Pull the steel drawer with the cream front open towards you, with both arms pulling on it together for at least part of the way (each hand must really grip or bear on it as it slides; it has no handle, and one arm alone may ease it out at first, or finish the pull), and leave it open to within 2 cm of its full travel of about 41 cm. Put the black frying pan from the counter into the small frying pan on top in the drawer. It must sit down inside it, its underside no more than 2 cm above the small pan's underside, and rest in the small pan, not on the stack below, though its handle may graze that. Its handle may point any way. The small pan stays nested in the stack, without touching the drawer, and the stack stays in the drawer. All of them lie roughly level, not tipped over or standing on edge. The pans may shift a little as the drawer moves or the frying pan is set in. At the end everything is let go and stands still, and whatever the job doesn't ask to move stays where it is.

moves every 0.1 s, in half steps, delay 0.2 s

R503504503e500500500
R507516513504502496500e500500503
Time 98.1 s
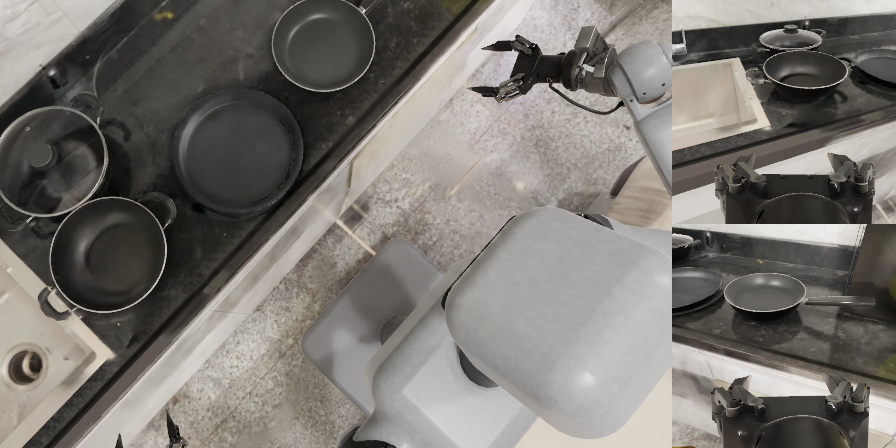C579 R567745372426560531537498593088e666714270 L415744208465558573590499544088e523709115

R517534526509504489500e500502506
R524550536511504483500e500502508
R529560547516504479500e500504511
R534570551519504476500e498504513
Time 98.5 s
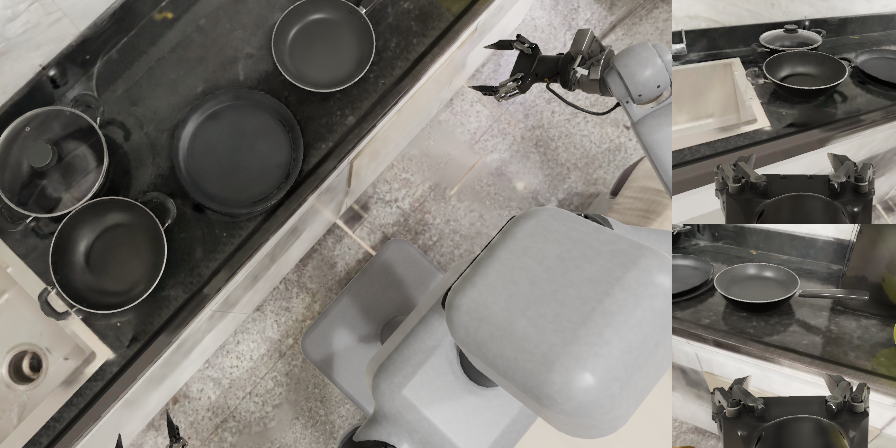C579 R570750376430562535538492592088e666714270 L415744208465558573590499544088e523709115

R536574551523502475500e500504511
R538578553526500472500e500504514
R535578550526496469500e500504517
R529576544527492468500e498504518
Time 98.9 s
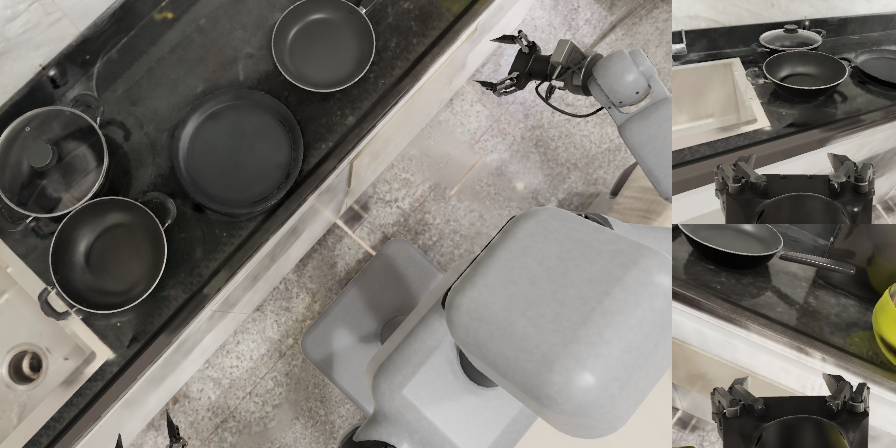C579 R578764388444568547537470588088e666714273 L415744208465558573590499544088e523709115

R524572538530488468500e500504517
R512568530530484471500e500504517
R501562521529480472500e498504518
R489560508529474472500e498504518
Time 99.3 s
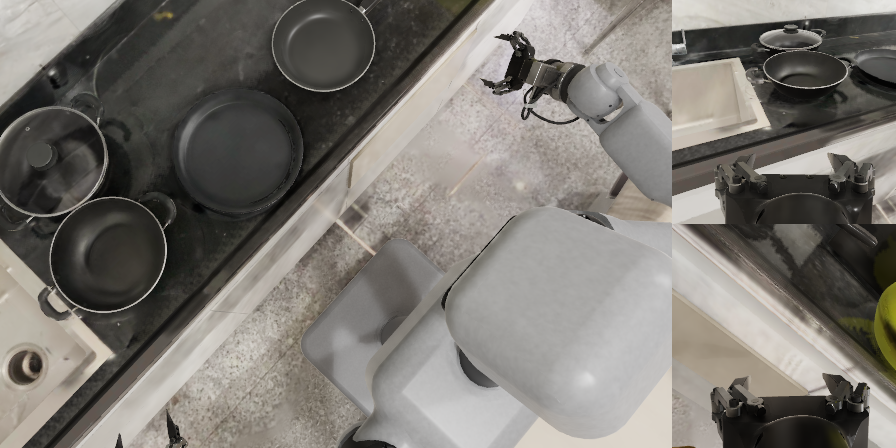C579 R584780397457568559520443580088e666715276 L415744208465558573590499544088e523709115

R476556498528470475500e498504518
R468554487524468479500e498502518
R462552476521466482500e497502517
R458548466520466483500e498502516
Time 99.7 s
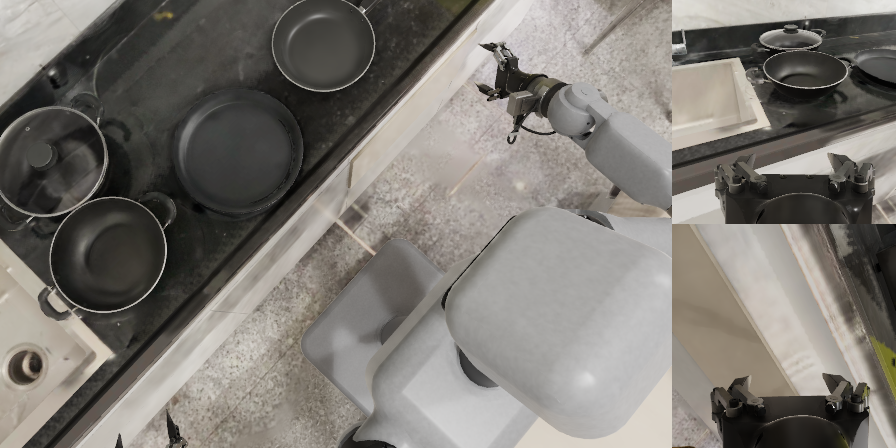C579 R581791399457562565492425566088e666716280 L415744208465558573590499544088e523709115

R456546459517468486500e497502514
R456542456513470490500e498502513
R462536456509472492500e497502511
R471530462507476493500e499502510
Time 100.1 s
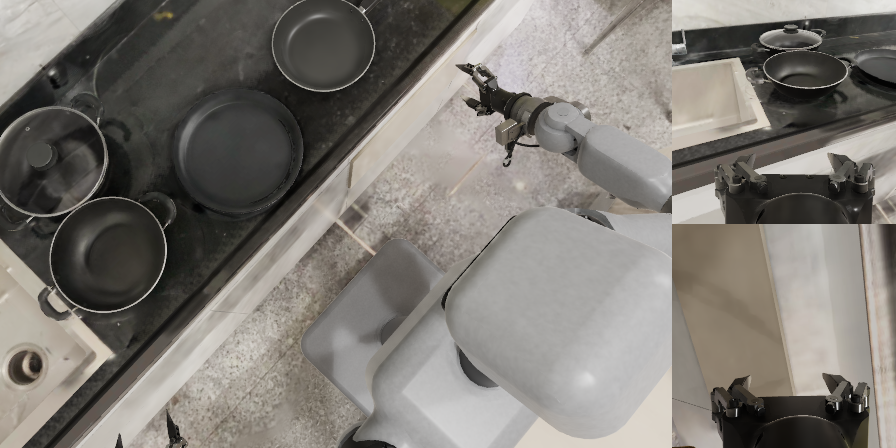C579 R572800391448558563468419549088e666716283 L415744208465558573590499544088e523709115

R478520472506484497500e499502507
R489514483501492499500e499502504
R494506494e500500503
hold
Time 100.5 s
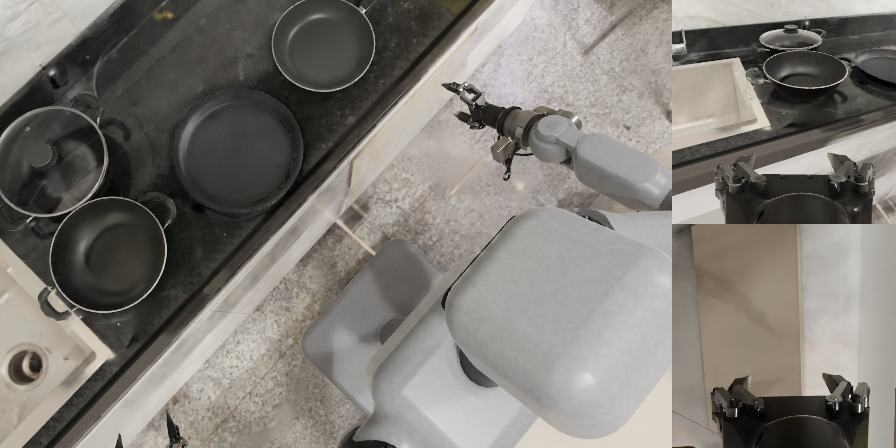C579 R566806384441558557459418540088e665716285 L415744208465558573590499544088e523709115

hold
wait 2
L500500506e496500499
L498498521501504501500e483498497
L500496545501512504500e463494494
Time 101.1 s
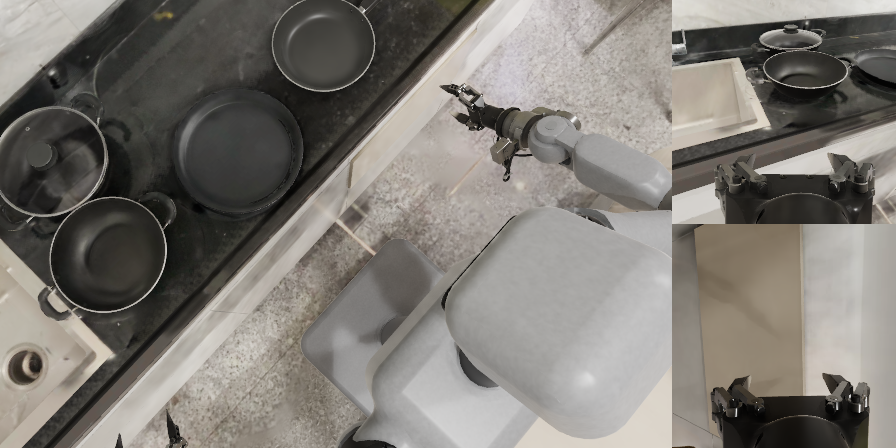C579 R566806383441558556458418539088e665716285 L415744208464558573590499545088e523708115

L499496568500518506500e443492494
L504494589500520506500e428488495
L509492609503524506500e414486498
L519492625504530507500e400482503
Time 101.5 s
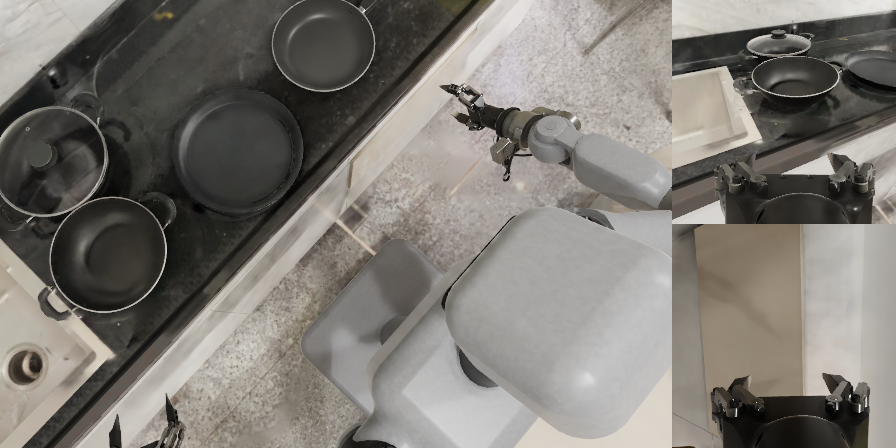C579 R566806383441558556458418539088e665716285 L414744218469557576593501537088e514707115

L530494636504532507500e388478512
L546496646504534507500e380474520
L562498652504536507500e372470533
L579500652504538504500e368466546
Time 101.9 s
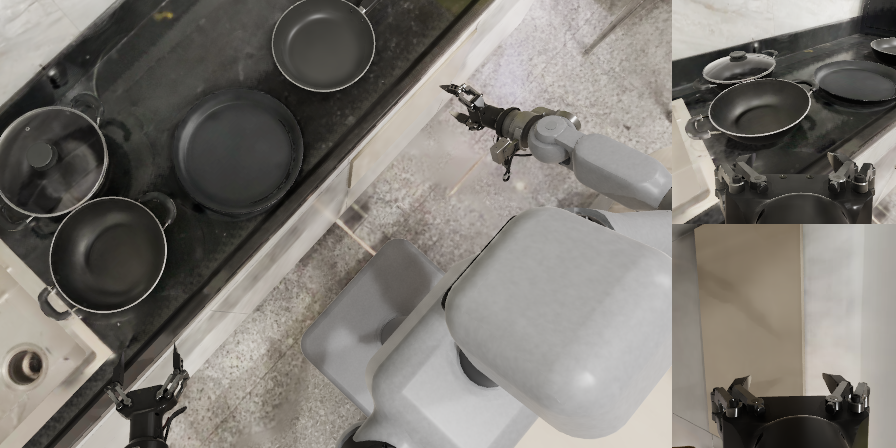C579 R566806383441558556458418539088e665716285 L417742244482553583598506518088e493703116

L596504649504540504500e368462560
L611508644503538503500e368458574
L628514633503538500500e373454588
L642520618501538499500e383454601
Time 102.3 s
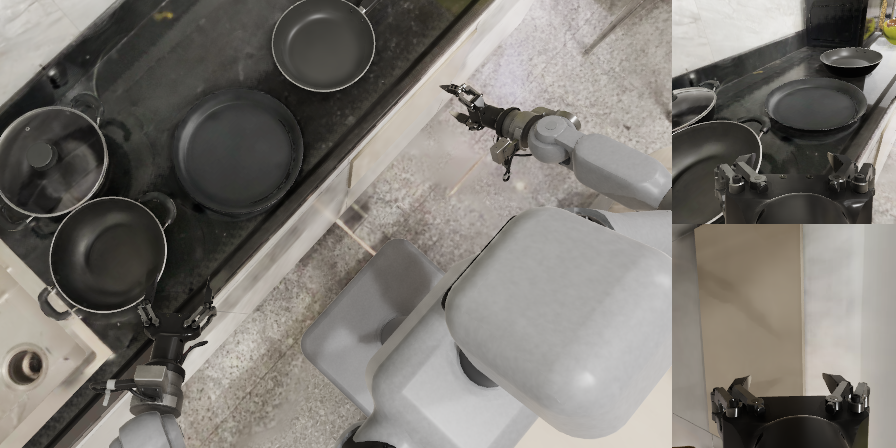C579 R566806383441558556458418539088e665716285 L433741275502549587599510492088e467696127

L651530602499536499500e393454614
L654532585496534499500e406450624
L654536565494532497500e420450629
L652542549494530497500e434452635
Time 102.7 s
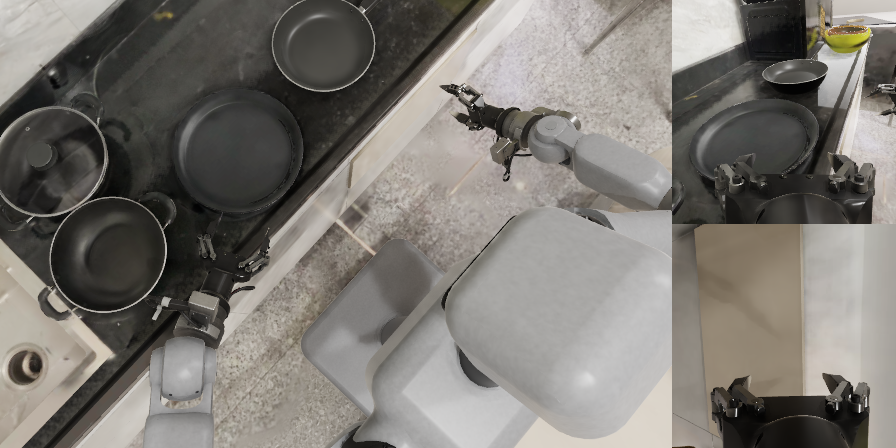C579 R566806383441558556458418539088e665716285 L461745299524548584594510467088e443686148

L645548531493528499500e449454637
L638550515490526499500e462458635
L627552504490524499500e475462631
L615552494489520500500e488466624
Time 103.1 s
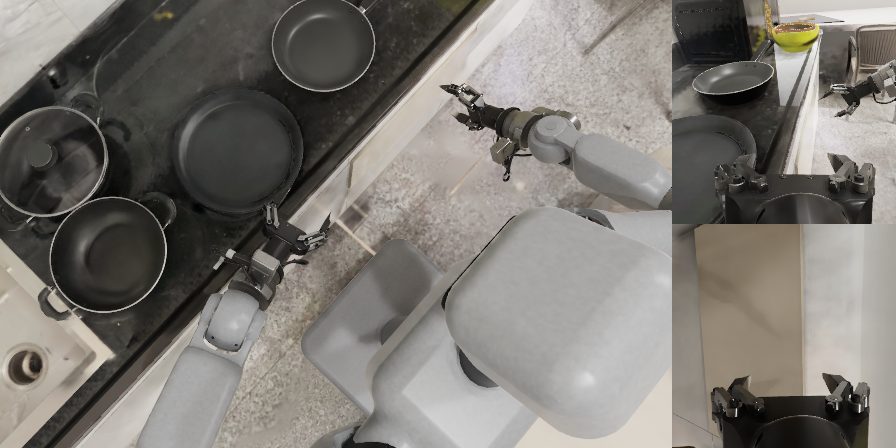C579 R566806383441558556458418539088e665716285 L491753309541551576586507449088e430677176

L599552484489516500500e498470615
L586546479490516501500e505472602
L571544475490514501500e511478591
L557536478491510503500e514482576
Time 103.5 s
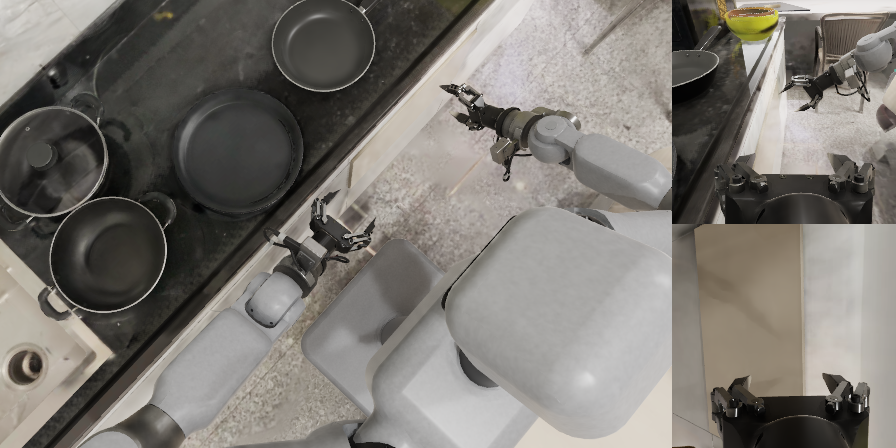C579 R566806383441558556458418539088e665716285 L513763308551555566578502438088e428670200

L544532479493508504500e512486561
L533520485496506501500e510490544
L517512489e507494524
L506506494e503496509
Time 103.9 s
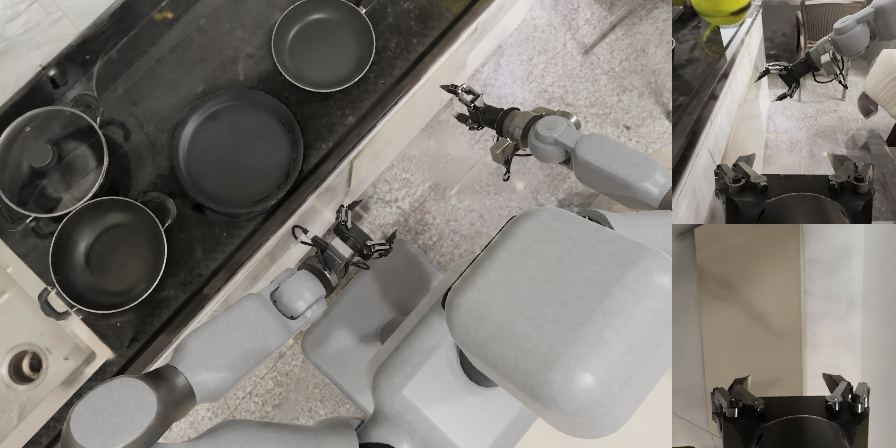C579 R566806383441558556458418539088e665716285 L524770304554560560574500433088e430667215

L503502497
hold
hold
hold
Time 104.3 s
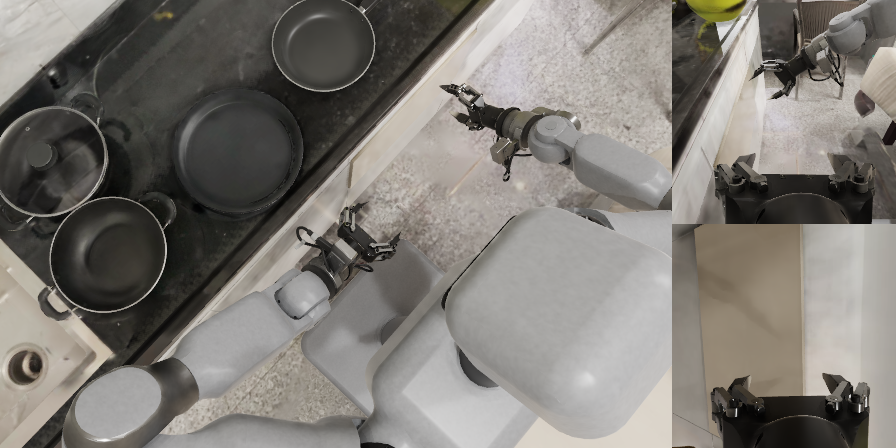C579 R566806383441558556458418539088e665716285 L525771304554560559574500432088e430666218

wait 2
R493504507501498499462
R486510514501498499462
R484510515501500501473
R491506508500500500492
R493506507
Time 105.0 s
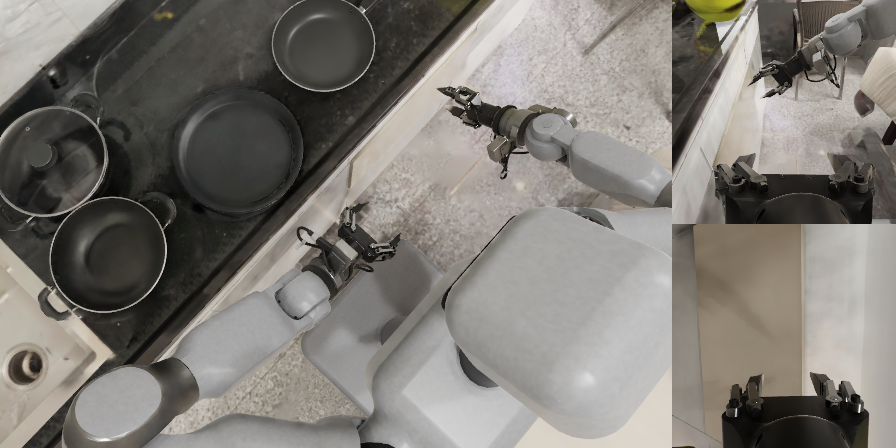C579 R564807385441557556457418538055e665718288 L526771303554560559573500432088e430666218

R489504511
R487506513
R490506510
R491506508
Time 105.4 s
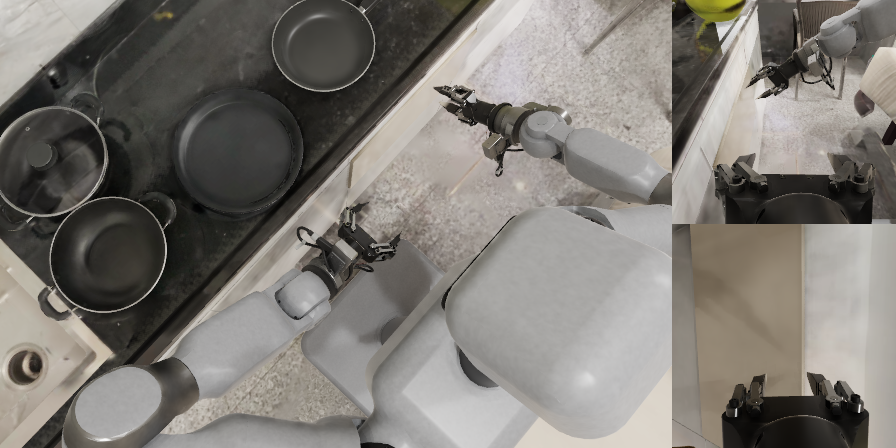C579 R562809387441558556457418538051e663719290 L526771303554560559573500432088e430666218

R491504508
R491504508
R493504507
R494504506
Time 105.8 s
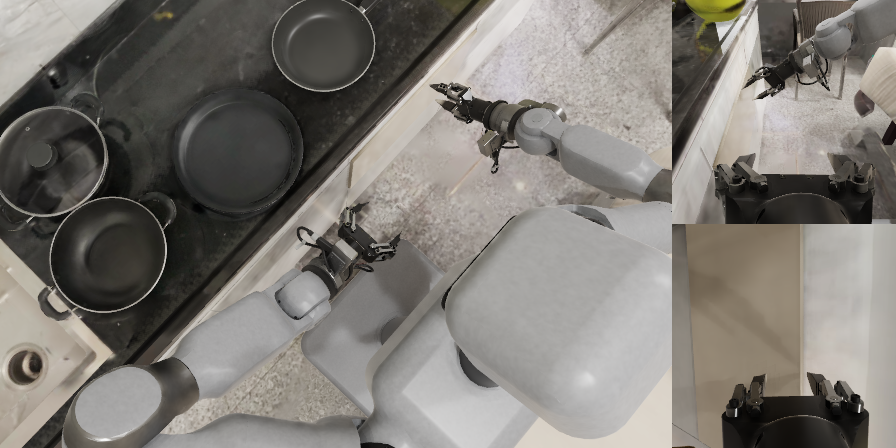C579 R560810389441558556457418538051e662721293 L526771303554560559573500432088e430666218

R494504506
R494506506
R494506506
R497506503
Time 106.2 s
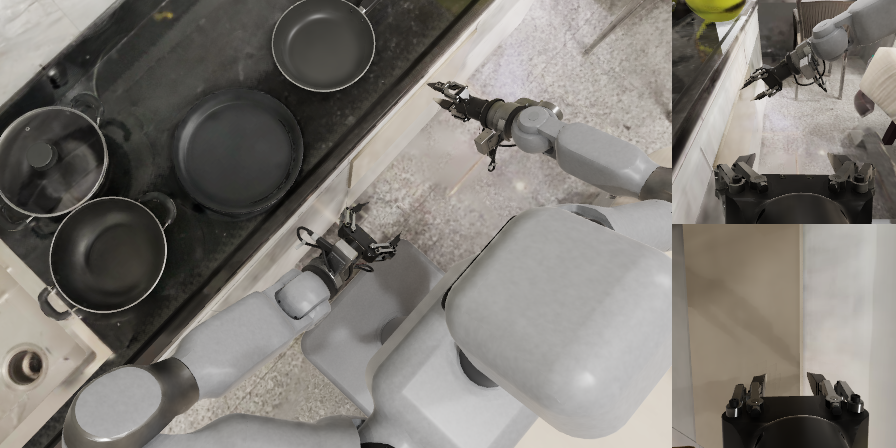C579 R559810390441558556457418538051e662722294 L526771303554560559573500432088e430666218

R499508501
R499510501
R499508501
R500504500
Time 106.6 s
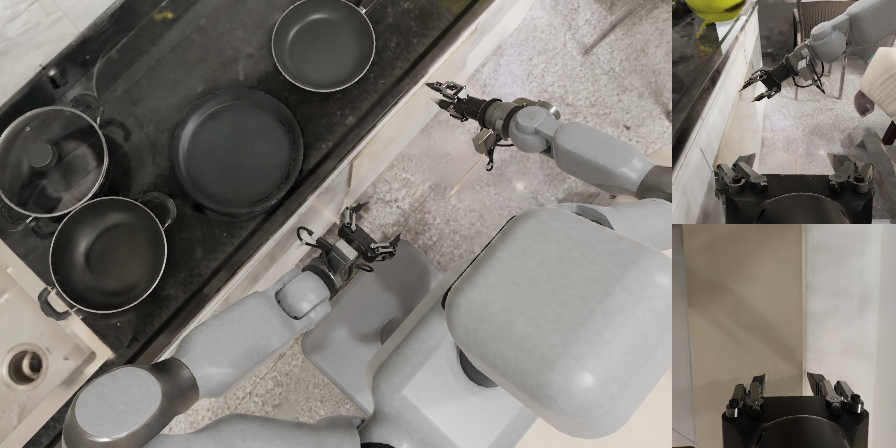C579 R558812391441558556457418538051e661723295 L526771303554560559573500432088e430666218

R501506499
R501508499
R501508499
R503508497
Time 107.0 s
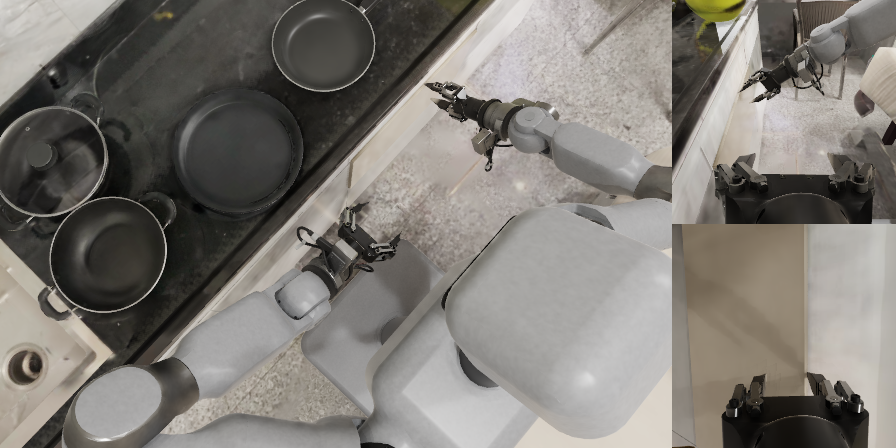C579 R558813391441557557457418538051e661724295 L526771303554560559573500432088e430666218

R504508496
R504508496
R504508496
R504506496
R504506496
R504506496
R504506496
R504506496
R504506496
R504506496
R504506496
R507512493 L497508506500500500468
R510516490 L496516510500502500468
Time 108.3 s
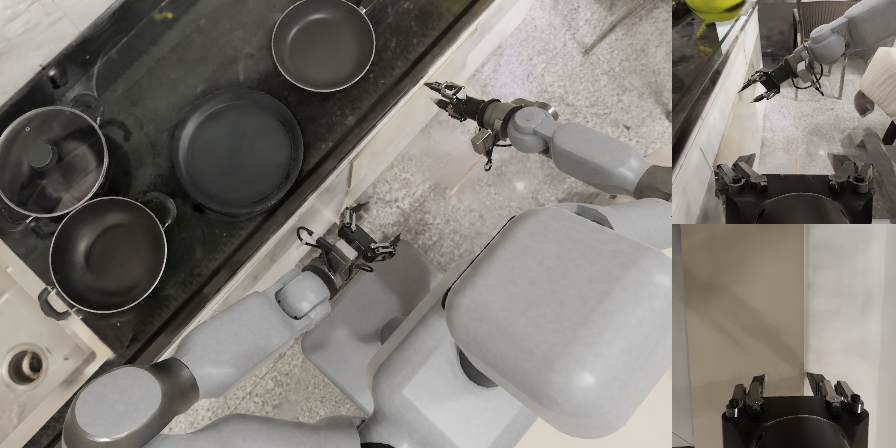C579 R557813391440557557457418538051e661724295 L526771303554560559573500432088e430666218

R513520487 L493524513499500501477
R516524485 L493524516499500501494
R517524483 L494522514
R519522482 L493522516
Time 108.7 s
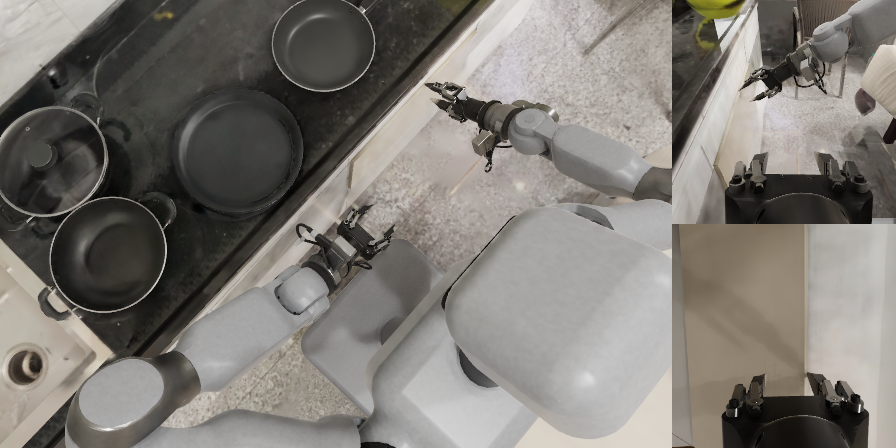C579 R558813391440556557458417537052e661724295 L525774305554560558573500432057e431668220

R521522479 L493522516
R527522476 L494522514
R530522473 L493522513
R533522471 L493524513
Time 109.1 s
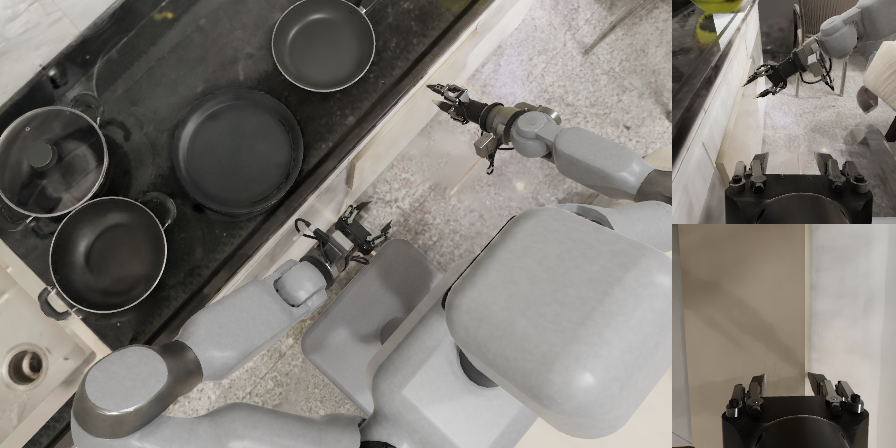C579 R559813390439555558459416536052e661724293 L524778308554561558573500432057e431671224

R536522468 L493522513
R536522468 L494520514
R530522473 L496514510
R530522473 L496514510
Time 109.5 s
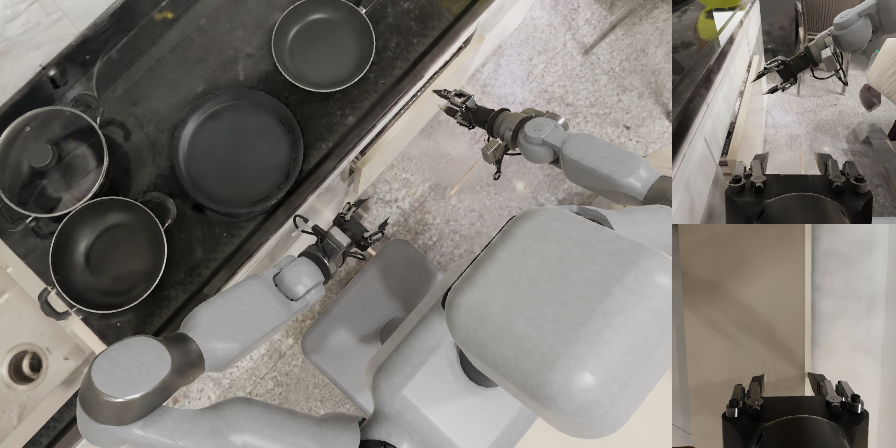C579 R563813386439555558459416536053e663722290 L523783311554561558573500432057e431673226

R534522469 L496518510
R531522472 L496516510
R530522473 L494516508
R533522471 L496516510
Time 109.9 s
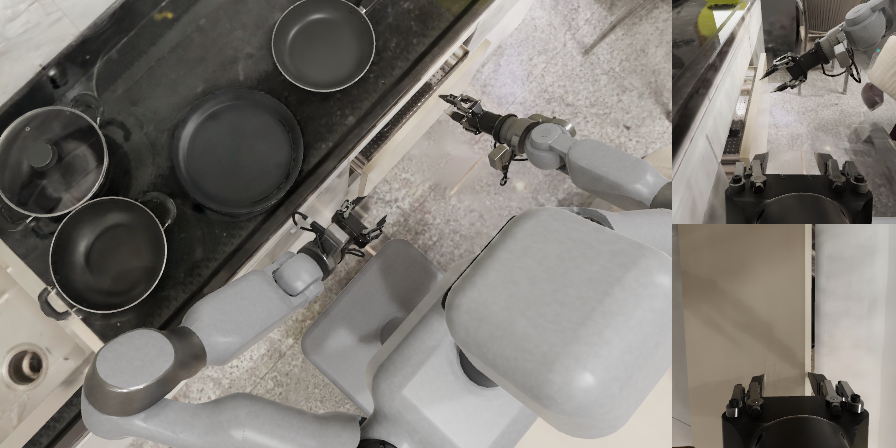C579 R566813383439555558459416536053e664719286 L522785312554561558573500432057e431676228

R531522472 L497514508
R530522473 L496516510
R531522472 L493520513
R531522472 L493522516
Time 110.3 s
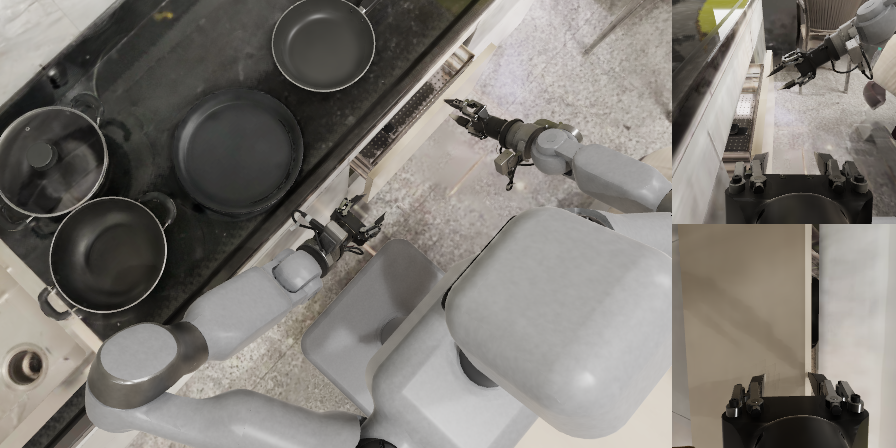C579 R569813380439555558459416536053e665717284 L522788314554561558573500432057e431678230

R527522476496500496500 L494522514
R520512480493500493505 L494522514
R514500486490502490505 L494522514
R509488492489500489500 L494524514
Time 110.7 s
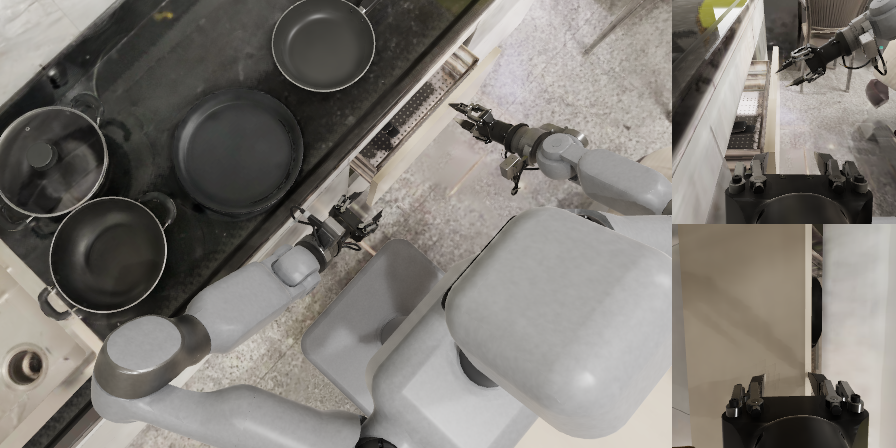C579 R572813378440555557458417536054e666715281 L521792317554561558573500432057e432681233

R501476499492500491500 L494524514
R493474504493500493500 L494522514
R486474508493498493500 L496522516
R484476510489498489500 L498522516
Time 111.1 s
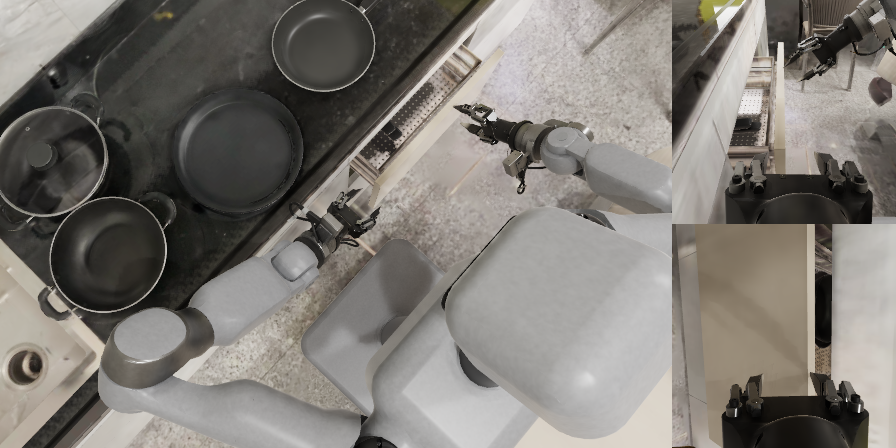C579 R575813375445565553452424544058e667710282 L520796319554561558573500432057e432684235

R487480510487500484500 L500522514e499532501
R483480508494498491500 L501512510e496526493
R484484507490498490500 L501510510
R489488506485500484500 L501512513
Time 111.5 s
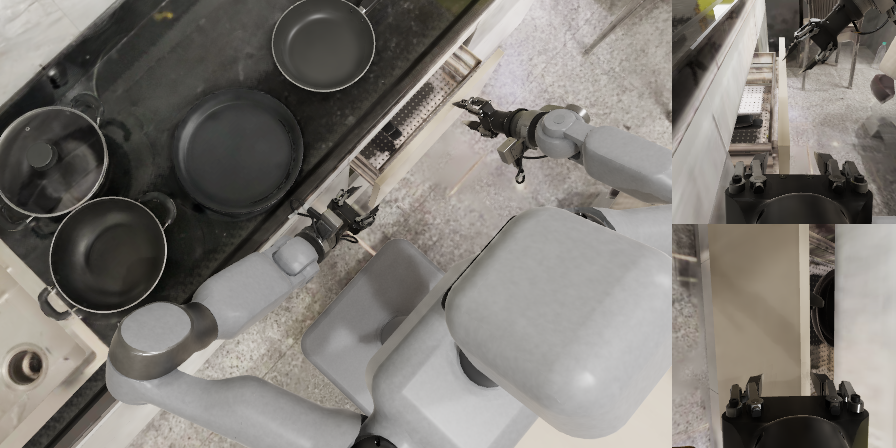C579 R575810376452575547445433550058e667706288 L520801322555561558573500431057e433688237

R480478514490498487500 L503512511
R483482508489498489500 L503510511
R484484510489498489500 L506510511
R482482513492498489500 L506510511
